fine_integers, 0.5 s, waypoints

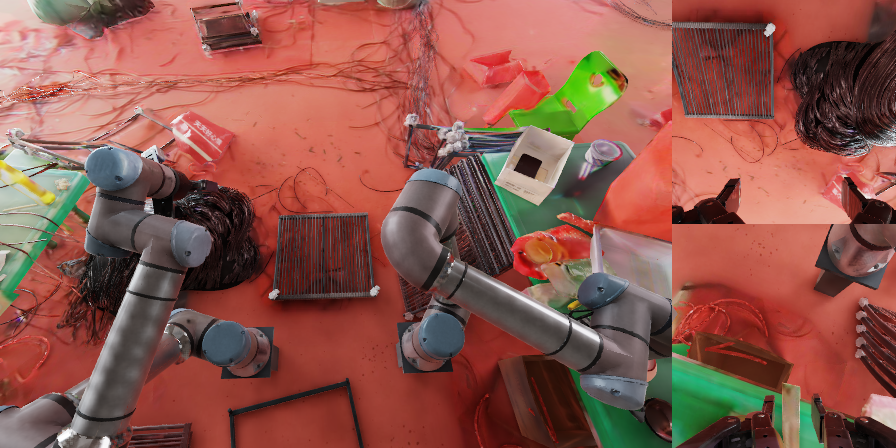R -52 -626 546, -1 0 -100, 93 37 -1, 36. L 368 364 717, 49 0 -87, -1 100 -1, 88. Camera -126 -25 1355, 50 1 -86, -3 -100 -3
-5234,-62585,54573,-17667,-25933,107,3587,36751,36389,71657,-160,26306,-107,8759

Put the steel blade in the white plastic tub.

-5169,-62624,49304,-17676,-25926,72,3621,36753,36389,71661,-160,26305,-107,8760
